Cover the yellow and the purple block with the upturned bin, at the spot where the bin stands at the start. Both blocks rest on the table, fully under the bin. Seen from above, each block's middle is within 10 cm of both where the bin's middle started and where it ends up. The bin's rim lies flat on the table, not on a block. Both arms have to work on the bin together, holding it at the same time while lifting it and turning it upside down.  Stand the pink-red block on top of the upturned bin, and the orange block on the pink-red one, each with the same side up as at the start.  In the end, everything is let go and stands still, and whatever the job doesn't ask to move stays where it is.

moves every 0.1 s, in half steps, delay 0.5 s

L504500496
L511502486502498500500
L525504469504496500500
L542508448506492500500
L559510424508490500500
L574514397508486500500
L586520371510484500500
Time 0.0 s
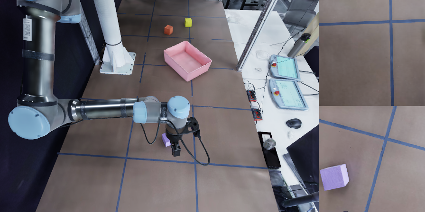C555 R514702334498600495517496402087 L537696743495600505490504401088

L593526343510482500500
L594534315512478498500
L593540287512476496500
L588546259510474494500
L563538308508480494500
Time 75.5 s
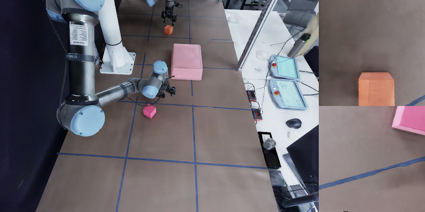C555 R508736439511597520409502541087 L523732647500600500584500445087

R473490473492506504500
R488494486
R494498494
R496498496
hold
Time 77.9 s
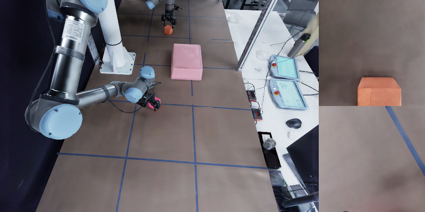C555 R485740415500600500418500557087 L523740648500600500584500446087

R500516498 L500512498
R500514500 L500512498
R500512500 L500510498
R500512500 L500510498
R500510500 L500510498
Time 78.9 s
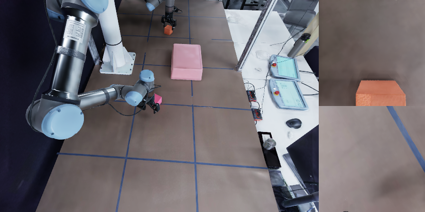C555 R484744414500600500419500558087 L523745649500600500584500446087

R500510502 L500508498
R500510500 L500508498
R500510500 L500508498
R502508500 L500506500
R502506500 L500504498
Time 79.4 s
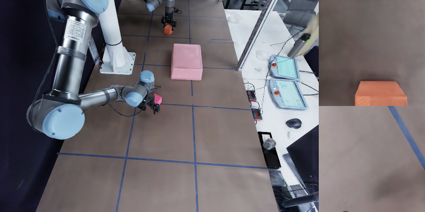C555 R484745414500600500419500558087 L523746649500600500584500446087

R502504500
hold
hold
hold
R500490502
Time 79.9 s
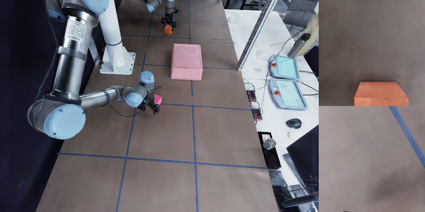C555 R484747414500600500419500558087 L523747649500600500584500446087

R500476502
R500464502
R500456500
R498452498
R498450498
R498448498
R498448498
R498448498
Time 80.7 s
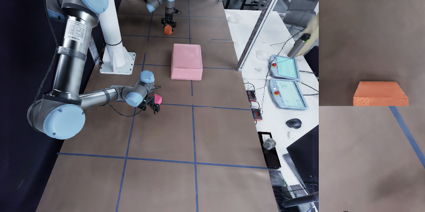C555 R484745414500600501418500558087 L523747648500600500584500446087

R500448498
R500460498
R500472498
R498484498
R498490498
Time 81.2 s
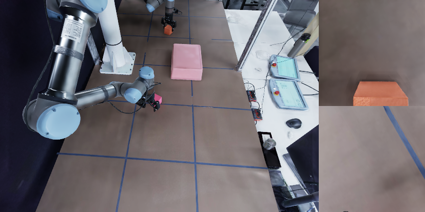C555 R484738414500600501418500558087 L523747648500600500584500446087

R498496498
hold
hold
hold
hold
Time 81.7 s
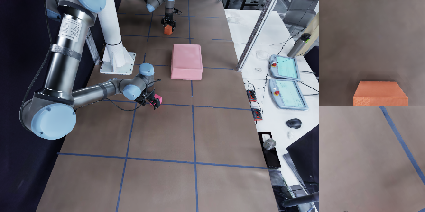C555 R484732414500600501418500558087 L523747648500600500584500446087

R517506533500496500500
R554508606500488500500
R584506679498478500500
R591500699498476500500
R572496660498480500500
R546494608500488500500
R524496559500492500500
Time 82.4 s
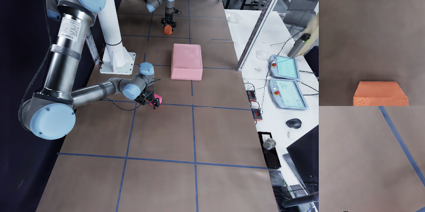C555 R485732415500600501418500558087 L523747648500600500584500446087

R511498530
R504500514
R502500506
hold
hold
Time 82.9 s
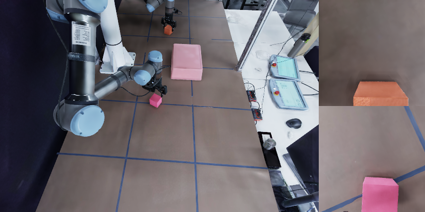C555 R495732438500600500413500549087 L523747648500600500584500446087

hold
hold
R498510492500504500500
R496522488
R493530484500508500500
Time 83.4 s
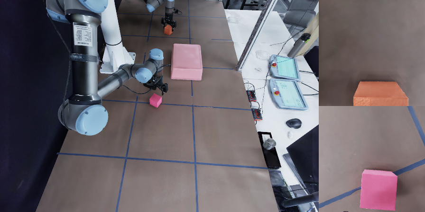C555 R496732441500600500412500548087 L523747648500600500584500446088

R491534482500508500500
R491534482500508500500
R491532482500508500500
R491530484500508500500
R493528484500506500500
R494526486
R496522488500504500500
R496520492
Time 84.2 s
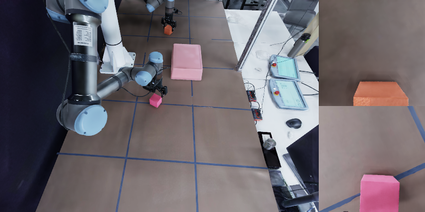C555 R496736439500600500414500551087 L523747648500600500584500446088

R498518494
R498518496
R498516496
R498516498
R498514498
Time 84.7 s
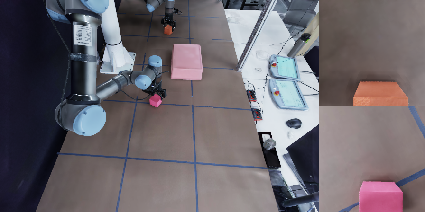C555 R495740436500600500415500553087 L523747648500600500584500446088

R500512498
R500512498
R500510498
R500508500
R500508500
